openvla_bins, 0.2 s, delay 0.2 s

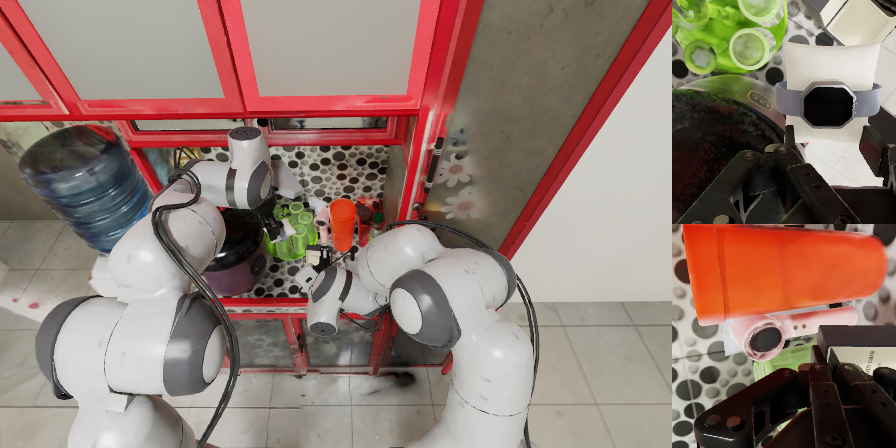R -36 86 1164, -1 -52 85, -2 85 52, 4. L -193 20 1012, 1 63 78, 51 67 -55, 54. Camera 1075, -1 -63 -78

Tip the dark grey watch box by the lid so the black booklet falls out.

128 128 129 128 128 127 69 128 128 128 128 128 128 40
